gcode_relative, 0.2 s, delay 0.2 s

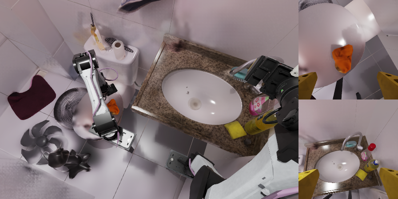R 229 -229 463, 77 -11 -63, -14 -99 0, 94. L 253 439 -297, 18 21 -96, 82 -57 3, 94. Camera -68 -25 814, 33 15 -93, 40 -92 0

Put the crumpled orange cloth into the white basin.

T2 G91 G1 X-5.5 Y-4.9 Z-10.5 A-1.2 B1.4 C0.6 S94.4
